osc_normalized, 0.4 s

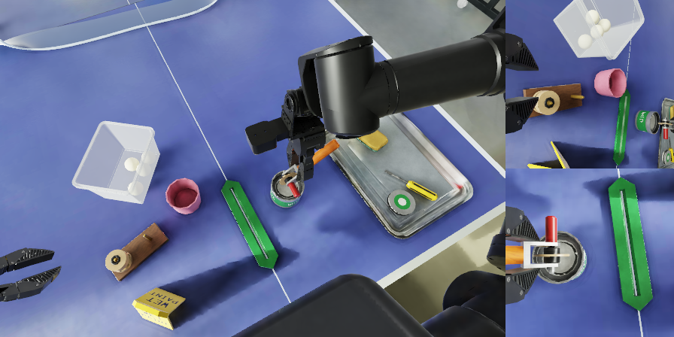R 358 -230 129, -13 0 -99, 99 -10 -13, 33. L 400 346 150, 14 -70 -71, -98 -19 0, 34. Camera 145 5 756, 39 -20 -90, -45 -89 0

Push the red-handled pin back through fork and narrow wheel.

[-0.017, -0.022, -0.211, 0.000, 0.000, 0.000, 1.00, 0.001, 0.002, -0.001, 0.000, 0.000, 0.000, 0.38]
